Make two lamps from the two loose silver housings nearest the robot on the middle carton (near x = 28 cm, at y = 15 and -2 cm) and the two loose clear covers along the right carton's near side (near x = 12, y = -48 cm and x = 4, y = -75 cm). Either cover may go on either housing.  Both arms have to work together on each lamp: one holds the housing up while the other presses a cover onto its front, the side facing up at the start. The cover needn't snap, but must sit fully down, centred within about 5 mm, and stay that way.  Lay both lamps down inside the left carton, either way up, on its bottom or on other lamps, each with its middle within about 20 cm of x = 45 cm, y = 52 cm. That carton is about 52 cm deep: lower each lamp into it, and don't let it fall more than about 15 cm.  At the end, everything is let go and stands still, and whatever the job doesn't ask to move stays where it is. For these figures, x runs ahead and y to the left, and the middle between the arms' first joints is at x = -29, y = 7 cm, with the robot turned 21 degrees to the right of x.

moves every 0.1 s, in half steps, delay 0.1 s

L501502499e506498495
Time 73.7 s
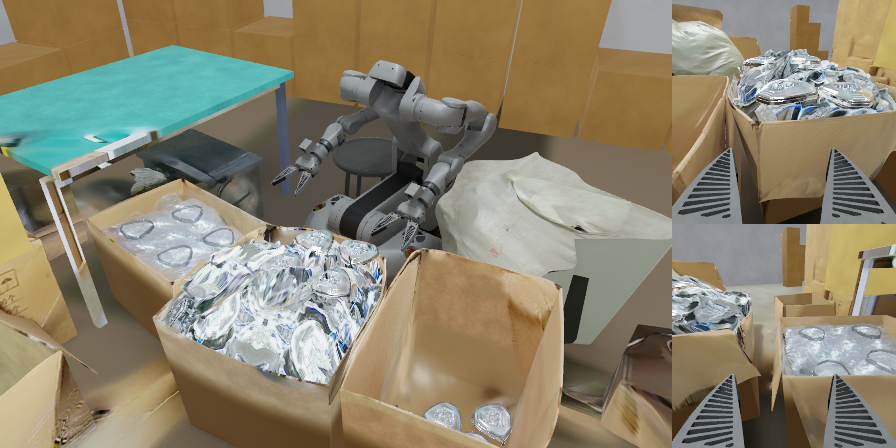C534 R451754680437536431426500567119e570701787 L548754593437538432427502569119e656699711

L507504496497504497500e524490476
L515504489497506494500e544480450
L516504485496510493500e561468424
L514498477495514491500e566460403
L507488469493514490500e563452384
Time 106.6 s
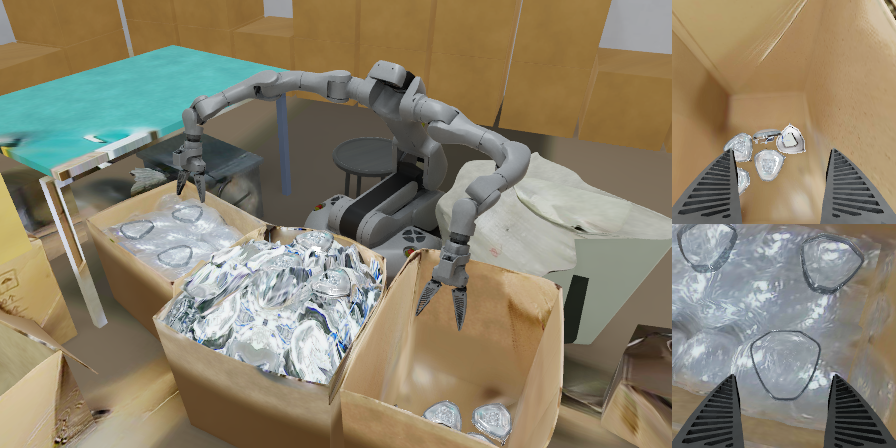C534 R349777702483595474412498547119e436681748 L580767517478589460412500548119e646675611

L476416548501496513500
L460432557495502512500
L447450567489506512500e537514542
L440468565488510511500e536510540
L447494567490510507500
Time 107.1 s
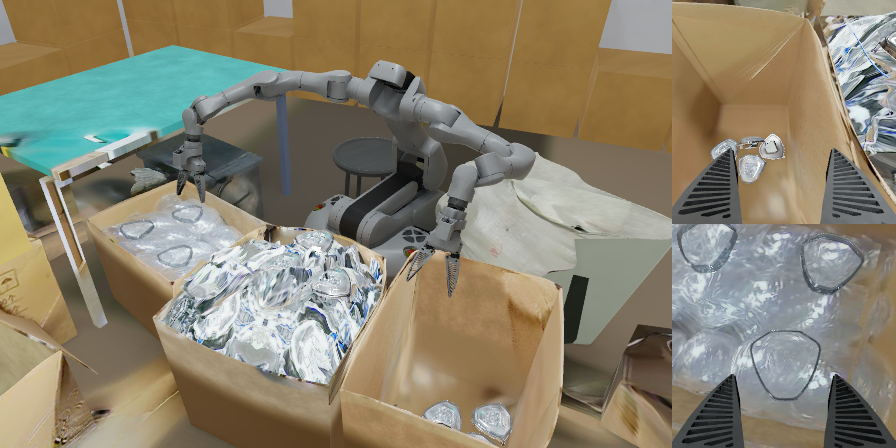C534 R349777702483595474412498547119e436681748 L571746529468583455413492548119e654680619

L449488560488510508500
L469486534491506505500e519498524
L469484531491506505500e517486522
L456488547488510505500
L448484555487512506500
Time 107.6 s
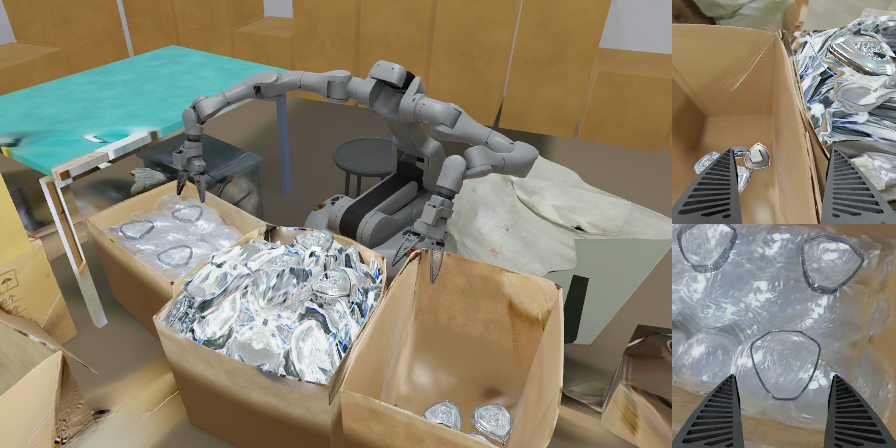C534 R349777702483595474412498547119e436681748 L560743540460577450417492555119e659682626

L466486534491506505500
L466486534491506505500e512492516
L457480542487508506500e515490519
L448484555485510508500
L466488536491508505500
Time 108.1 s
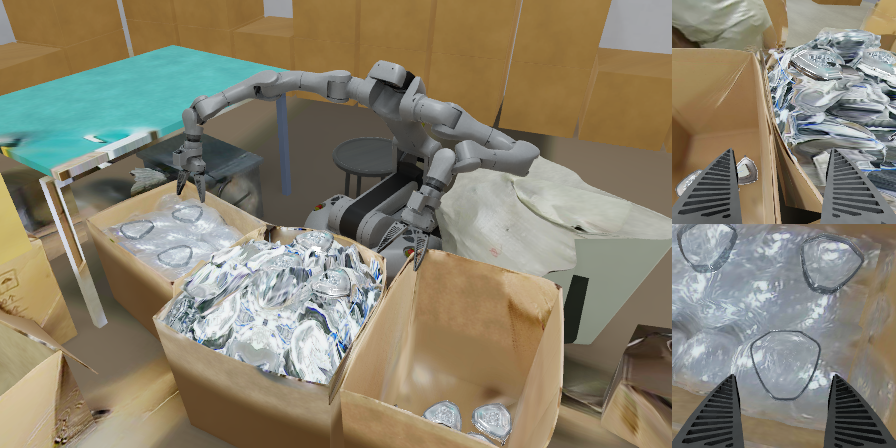C534 R349777702483595474412498547119e436681748 L549738550452568445421494561119e662684630

L464488538493508507500
L455482543488508508500e507496510
L445480555487510509500e505494509
L467492538493508504500
L467502541494510503500
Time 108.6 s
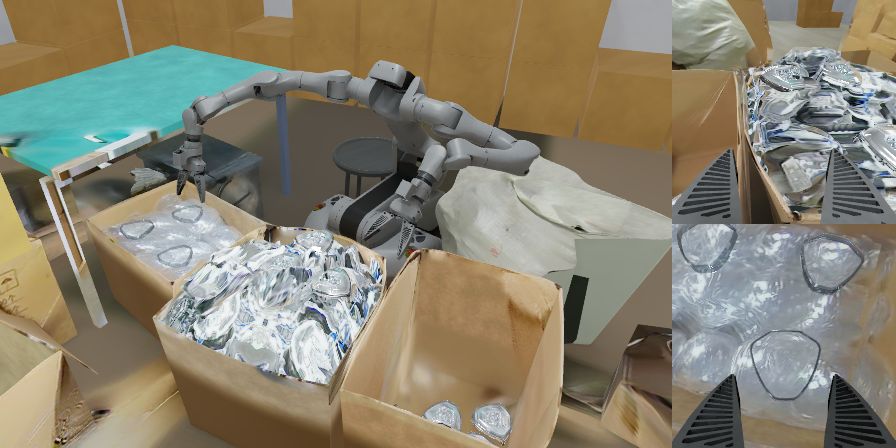C534 R349777702483595474412498547119e436681748 L539734559444559442426496567119e663685632

L456502547491510505500
L446502559491512508500
L467498535494508505500
L468504537495508507500
L458512546493512507500e497498494
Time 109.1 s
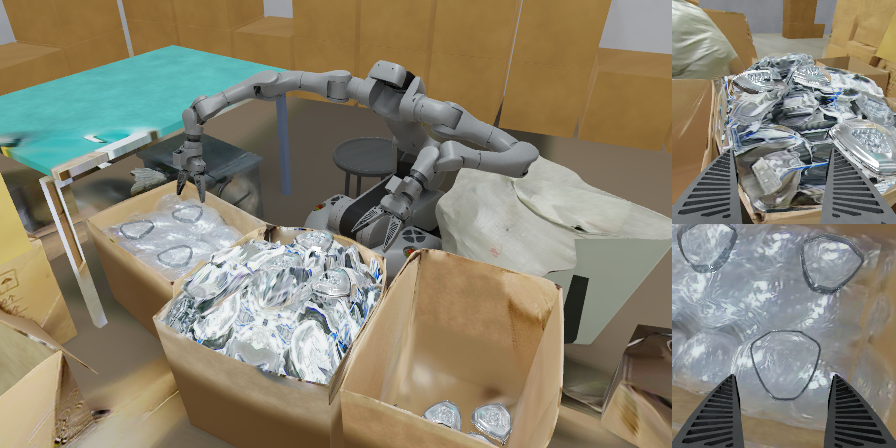C534 R349777702483595474412498547119e436681748 L529735569437553443432497573119e663687632

L450514558494514508500e494494487
L467512544497510503500
L467510544497510503500
L458510549494512505500
L450510555494512508500
